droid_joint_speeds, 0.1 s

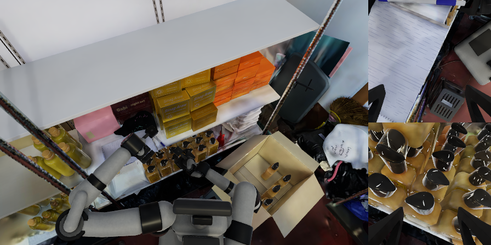R joints -7 26 -54 -128 14 56 13, 387 103 253, 58 53 -62, 76 -62 18, 64. L joints -90 98 -54 -141 75 82 -25, 277 264 552, 28 1 -96, -61 -77 -19, 89. Camera -130 47 1441, 54 3 -84, 5 -100 0

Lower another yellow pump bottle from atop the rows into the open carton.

[0.92, -0.65, 0.06, 0.39, -0.88, -0.74, -0.12, 0.29, 0.00, 0.00, 0.00, 0.00, 0.00, 0.00, 0.00, 0.01]
